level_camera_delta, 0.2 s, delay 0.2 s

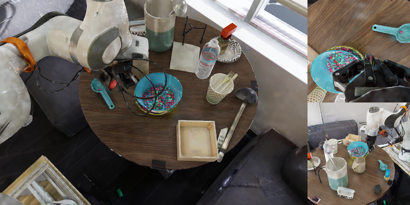R -91 623 379, 4 100 -6, -71 7 70, 7. Camera 733, 1 90 44, 100 -1 0

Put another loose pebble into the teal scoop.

R430504524503433503493
